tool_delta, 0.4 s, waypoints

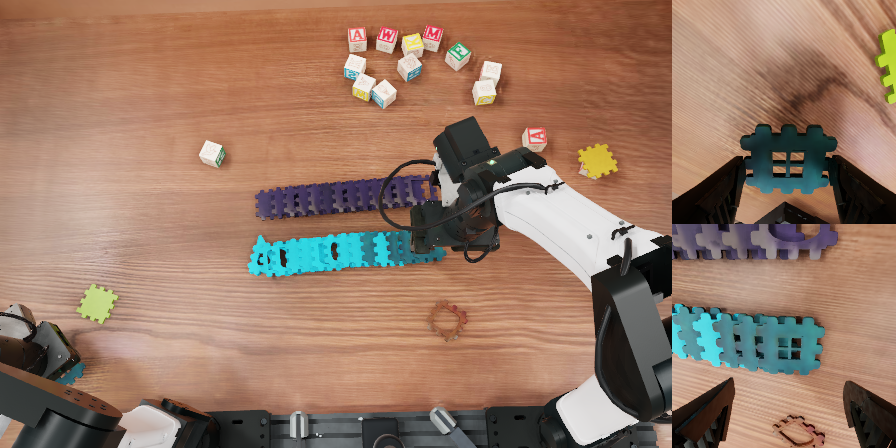R 132 834 242, -22 98 -2, 97 22 8, 75. L -427 842 57, 1 100 -1, 75 0 66, 52. Camera 887, -3 95 31, 100 3 0

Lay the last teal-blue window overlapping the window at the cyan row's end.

R496540449495505500501 L490538449505508506496
